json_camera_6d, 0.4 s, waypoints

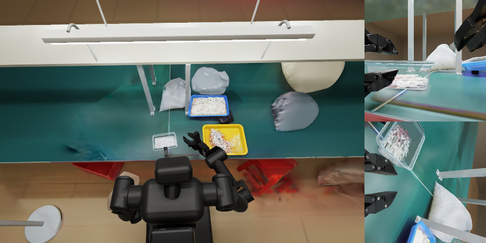R 37 107 1427, -51 -33 79, 79 -54 29, 35. L -123 206 1422, -17 -86 48, 1 48 88, 34. Camera 1414, 0 -48 -88
{"right": {"position": [0.037, 0.107, 1.427], "rotation": [-0.327, -0.776, -0.540, 0.794, -0.536, 0.289], "gripper": 0.035}, "left": {"position": [-0.123, 0.206, 1.422], "rotation": [0.985, -0.156, 0.074, 0.010, 0.481, 0.876], "gripper": 0.034}}

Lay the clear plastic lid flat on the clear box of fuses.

{"right": {"position": [0.037, 0.107, 1.427], "rotation": [-0.326, -0.776, -0.539, 0.795, -0.534, 0.288], "gripper": 0.035}, "left": {"position": [-0.119, 0.228, 1.411], "rotation": [0.984, -0.164, 0.064, 0.023, 0.479, 0.878], "gripper": 0.035}}
